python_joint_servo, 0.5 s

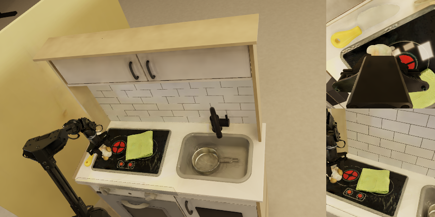R joints 23 18 24 1 48 -41, 286 121 95, 1 0 -100, 89 -45 1, 32. Camera -198 -502 916, 59 38 -71, 24 -93 -29
arm.servo_j([0.404, 0.307, 0.411, 0.011, 0.832, -0.720])
arm.gripper.move(0.032)

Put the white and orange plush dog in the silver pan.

arm.servo_j([0.388, 0.214, 0.384, 0.009, 0.951, -0.733])
arm.gripper.move(0.025)
